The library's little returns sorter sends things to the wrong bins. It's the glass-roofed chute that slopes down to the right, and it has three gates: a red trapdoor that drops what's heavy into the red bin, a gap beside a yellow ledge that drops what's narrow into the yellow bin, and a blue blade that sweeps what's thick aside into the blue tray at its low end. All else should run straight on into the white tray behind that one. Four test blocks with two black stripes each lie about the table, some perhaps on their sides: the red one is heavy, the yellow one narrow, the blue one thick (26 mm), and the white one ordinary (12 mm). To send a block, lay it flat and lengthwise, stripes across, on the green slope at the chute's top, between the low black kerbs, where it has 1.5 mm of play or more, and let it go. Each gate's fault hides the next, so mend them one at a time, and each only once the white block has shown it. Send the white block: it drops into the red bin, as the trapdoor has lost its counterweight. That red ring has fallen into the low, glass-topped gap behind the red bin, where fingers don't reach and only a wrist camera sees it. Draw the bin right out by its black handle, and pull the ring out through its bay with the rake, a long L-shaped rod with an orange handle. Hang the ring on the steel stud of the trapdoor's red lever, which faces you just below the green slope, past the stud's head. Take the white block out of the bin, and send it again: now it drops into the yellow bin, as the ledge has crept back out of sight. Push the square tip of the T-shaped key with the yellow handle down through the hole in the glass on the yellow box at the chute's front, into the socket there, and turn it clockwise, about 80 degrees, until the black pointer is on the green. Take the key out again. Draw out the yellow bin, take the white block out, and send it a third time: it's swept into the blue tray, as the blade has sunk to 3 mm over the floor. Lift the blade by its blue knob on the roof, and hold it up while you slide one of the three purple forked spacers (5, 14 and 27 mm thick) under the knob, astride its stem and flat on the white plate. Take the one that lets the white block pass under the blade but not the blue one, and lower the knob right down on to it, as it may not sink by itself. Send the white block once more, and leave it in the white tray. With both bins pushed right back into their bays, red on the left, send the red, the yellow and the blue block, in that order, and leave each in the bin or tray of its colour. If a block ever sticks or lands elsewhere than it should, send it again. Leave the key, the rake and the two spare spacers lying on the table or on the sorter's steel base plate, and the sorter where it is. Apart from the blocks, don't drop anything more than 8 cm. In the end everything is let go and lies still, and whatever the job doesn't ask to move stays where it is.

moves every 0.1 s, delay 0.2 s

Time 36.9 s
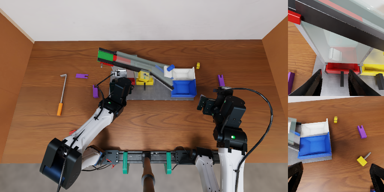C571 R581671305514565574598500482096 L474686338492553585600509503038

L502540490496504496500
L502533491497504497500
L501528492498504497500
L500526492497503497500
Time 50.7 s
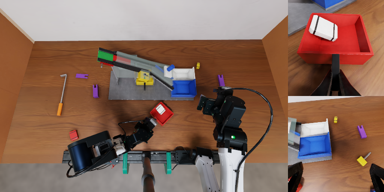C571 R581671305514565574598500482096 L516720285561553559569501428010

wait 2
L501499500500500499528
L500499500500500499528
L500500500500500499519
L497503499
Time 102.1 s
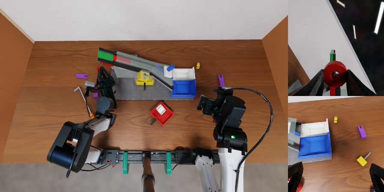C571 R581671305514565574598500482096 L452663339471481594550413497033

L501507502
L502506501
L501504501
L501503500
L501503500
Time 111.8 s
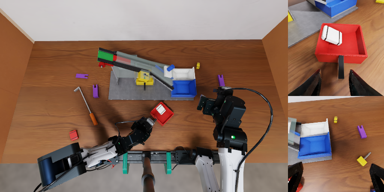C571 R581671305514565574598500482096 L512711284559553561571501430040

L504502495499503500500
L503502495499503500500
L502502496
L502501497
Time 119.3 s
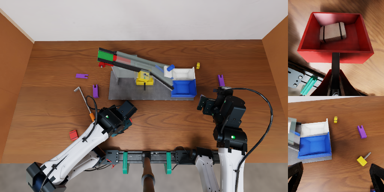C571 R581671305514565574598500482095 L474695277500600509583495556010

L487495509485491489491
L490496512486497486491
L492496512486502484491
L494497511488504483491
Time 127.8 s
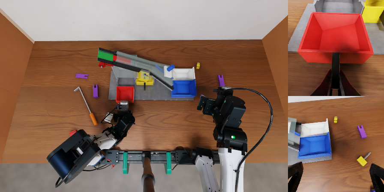C571 R581671305514565574598500482095 L474718309499553585600502499010

L504497503501502498491
L505497502
L504498501
L502498501
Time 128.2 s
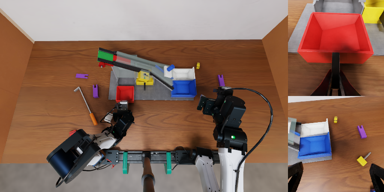C571 R581671305514565574598500482095 L475718309501553585600501498010

L501498501
hold
hold
hold
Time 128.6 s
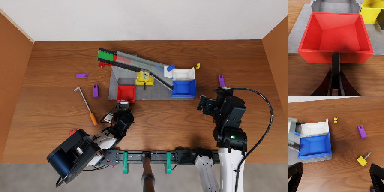C571 R581671305514565574598500482095 L475718310502553585600500497010

hold
L499499504
L499500507
L500499508
L500498510
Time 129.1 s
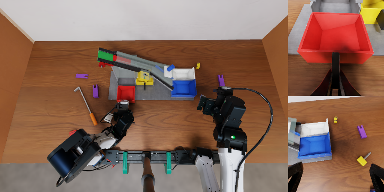C571 R581671305514565574598500482095 L475718310502553585600500497010

L502498512
L504498512
L505498509
L505498507
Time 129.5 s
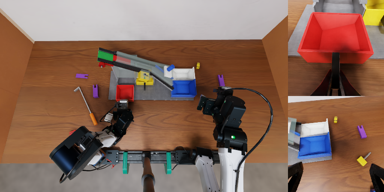C571 R581671305514565574598500482095 L474718312500553585600501499010

L505498505
L505498505
L505498505
L505498505
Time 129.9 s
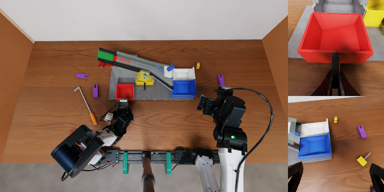C571 R581671305514565574598500482095 L474718313500552585600501499010

L505498504
L504498502
L501498502
hold
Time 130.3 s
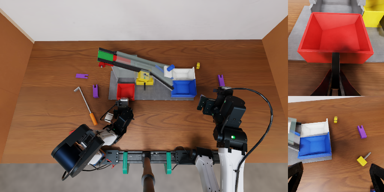C571 R581671305514565574598500482095 L475718313502553585600500498010

hold
hold
hold
L500498502
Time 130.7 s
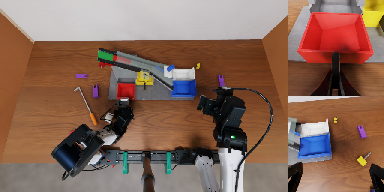C571 R581671305514565574598500482095 L475718314502553585600500497010

L500498503
L500498505499499500491
L500499505
L501498507
L500499508
L501500513
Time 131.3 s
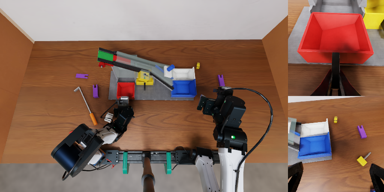C571 R581671305514565574598500482095 L475718315501554584600501499010

L501503516
L501502522
L501501527
L501500531
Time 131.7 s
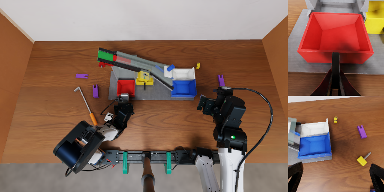C571 R581671305514565574598500482095 L475718320501554584600500499010

L500500529
L501500524
L500501519
L500501516501501500491
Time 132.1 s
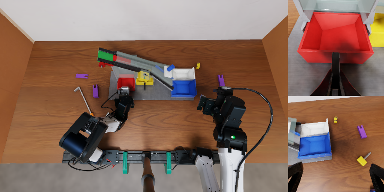C571 R581671305514565574598500482095 L476718330501554584600500499010

L501501514
L501501512
L501501510
L501500509502501500491
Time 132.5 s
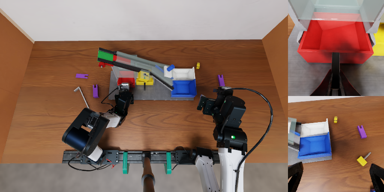C571 R581671305514565574598500482095 L476718335501554584600500499010

L501501509
L501501510
L501501508
L501500505
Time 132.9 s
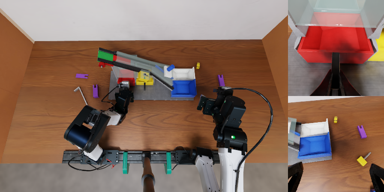C571 R581671305514565574598500482095 L476718338501553585600501498010

L501500502
L501501502
L501501502
L501501502
hold
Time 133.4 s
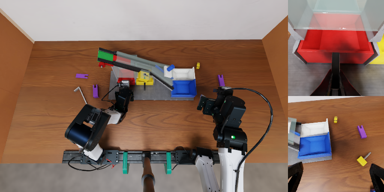C571 R581671305514565574598500482095 L476718339501553585600501498010

hold
hold
L501500500500500500522
L501500500500500500522
L501501499500500500516
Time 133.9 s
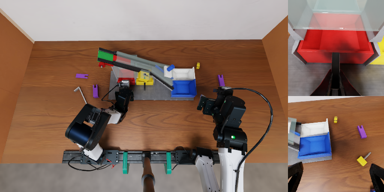C571 R581671305514565574598500482095 L476718339501552585600501498012

L498508494
L497509493497500501500
L497509493497500501500
L497509493497500501500
L497509493497500501500
L498507495
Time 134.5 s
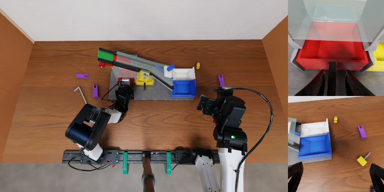C571 R581671305514565574598500482095 L477716341502549587600499498030

L499505497
L500503498
L500502498
hold
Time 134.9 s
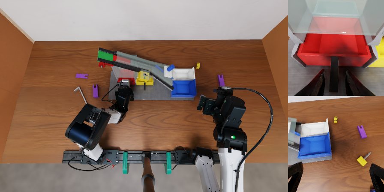C571 R581671305514565574598500482095 L476717340502551586600500498030

hold
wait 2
L500493489
L499486479499499499500
L494480471498495497510
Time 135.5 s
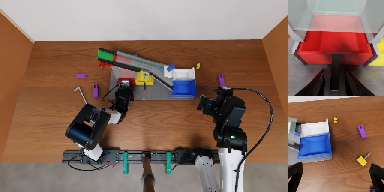C571 R581671305514565574598500482095 L475718339501552585600501498030

L495471473499492494510
L489477474497486491519
L485484474495482490515
L482488474495479490521
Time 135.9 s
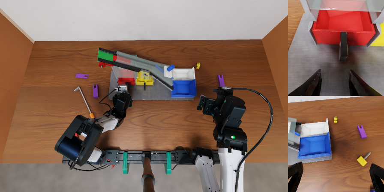C571 R581671305514565574598500482095 L472717328497561579600502502043

L481488474496477490515
L481488475497475491521
L481487476499474491515
L482485478501473493518
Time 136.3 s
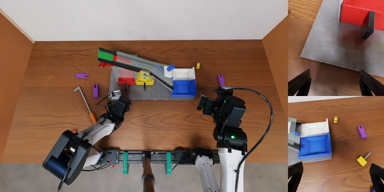C571 R581671305514565574598500482095 L464718316485573567598500522072

L483483480504473494512
L491482494507480494505
L493481497509482495500
L493483495508484497500
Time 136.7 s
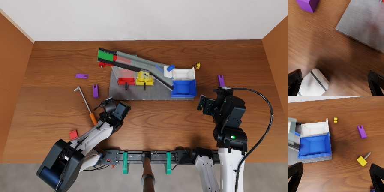C571 R581671305514565574598500482095 L456719303470579553589503545093

L492484493508484498500
L496485498508487498500
L497485500508489498500
L498486502508491499500
